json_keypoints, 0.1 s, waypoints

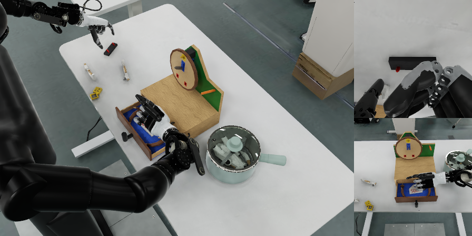R 375 24 180, 5 78 63, 30 58 -75, 52, tips -68 124 183, -64 187 195, -65 125 143, -84 131 130, -103 137 119. L 462 472 47, 27 -45 -85, 84 54 -1, 84, tips 36 92 194, 36 203 204, 45 124 154, 66 127 145, 87 134 139. Camera 105 -620 998, 32 50 -81, 84 -55 0
{"right": {"points": [368.9, -69.7, 105.1, 364.6, 2.8, 207.1, 386.3, 44.7, 153.1], "thumb": [-68.1, 123.6, 183.2], "index": [-64.4, 187.1, 194.8], "middle": [-65.4, 125.1, 142.7], "ring": [-83.7, 130.9, 130.4], "little": [-102.5, 137.2, 119.4]}, "left": {"points": [429.5, 525.4, 149.8, 505.5, 499.7, 46.6, 418.1, 444.1, 48.1], "thumb": [36.3, 91.9, 193.6], "index": [35.7, 203.0, 203.8], "middle": [45.4, 124.1, 154.4], "ring": [66.1, 127.1, 145.3], "little": [86.7, 133.9, 139.1]}}

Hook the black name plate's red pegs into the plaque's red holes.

{"right": {"points": [368.0, -70.3, 104.6, 364.2, 3.0, 205.7, 385.1, 43.2, 153.9], "thumb": [-68.0, 124.1, 183.0], "index": [-64.4, 187.2, 194.7]}, "left": {"points": [425.2, 531.4, 144.3, 502.3, 509.9, 39.8, 411.4, 450.4, 41.4], "thumb": [36.3, 92.6, 193.7], "index": [35.9, 202.3, 204.1]}}
